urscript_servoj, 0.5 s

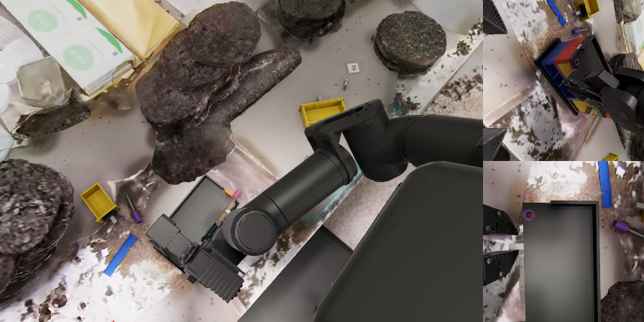R joints -36 -12 80 -99 -109 15 -88, 278 91 106, 24 3 -97, 11 -99 0, 20. L joints -28 82 -117 -121 31 -24 36, 158 196 130, 62 -49 -62, -62 -79 0, 108. Camera 178 68 946, 22 -23 -95, -72 -69 0
servoj([-0.6237, -0.2013, 1.3939, -1.7269, -1.8986, 0.2676, -1.5356]) # right
rq_move(207) # right
servoj([-0.4947, 1.4384, -2.0360, -2.1177, 0.5402, -0.4105, 0.6202]) # left
rq_move(0) # left

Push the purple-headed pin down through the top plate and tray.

servoj([-0.6874, -0.2218, 1.4460, -1.7958, -1.9588, 0.1960, -1.5689]) # right
rq_move(204) # right
rq_move(1) # left
